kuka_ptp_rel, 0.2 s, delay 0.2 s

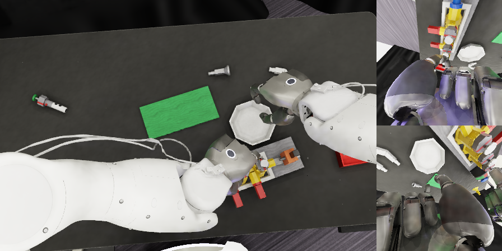R joints 126 -25 -82 96 -51 -28 4, 477 -191 129, -3 17 -98, -99 -15 0, 24, tips -48 -82 198, -45 -111 196, -28 -76 99, -8 -78 92, 10 -84 81. L joints 111 -4 -41 107 -62 -18 -35, 329 -129 148, -6 -20 -98, 87 -48 5, 0, tips -36 96 191, -36 101 191, -19 77 101, 2 79 94, 19 86 84. Camera 241 7 956, 25 -2 -97, -10 -100 0

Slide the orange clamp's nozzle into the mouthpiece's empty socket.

R: PTP_REL {A1 5.00, A2 -6.81, A3 -5.00, A4 6.10, A5 -8.85, A6 -1.08, A7 -0.80}
R: GRIP(26.1)
